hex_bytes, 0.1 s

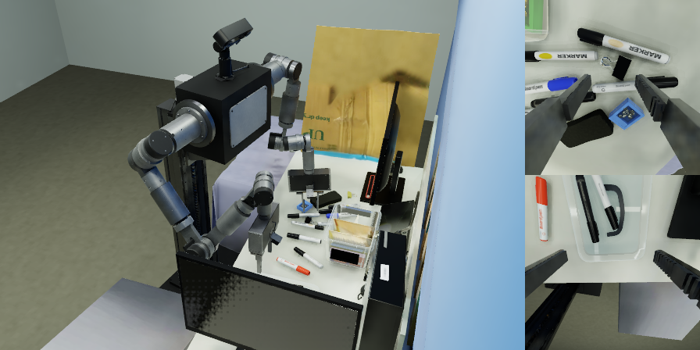R 7 1106 1143, 1 100 0, -34 0 -94, 91. L 191 1213 1541, 9 100 0, -99 9 5, 47. Base. Camera 1285, 0 56 83, 100 0 0

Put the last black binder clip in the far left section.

8008008008008008000007FD80C8A68008008007E5800800800
